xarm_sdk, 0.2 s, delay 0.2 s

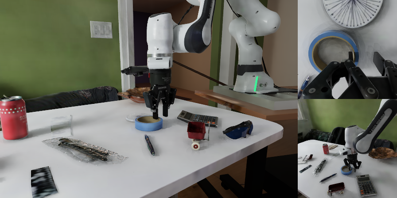R 559 254 33, -1 0 -100, -91 -42 1, 45. Camera 769 948 239, -23 -95 -20, -97 24 0
arm.set_servo_cartesian([558.7, 254.3, 32.9, 179.5, 0.0, -64.9])
arm.set_gripper_position(436)

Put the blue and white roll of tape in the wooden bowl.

arm.set_servo_cartesian([568.9, 260.0, 24.3, 180.1, 0.2, -65.1])
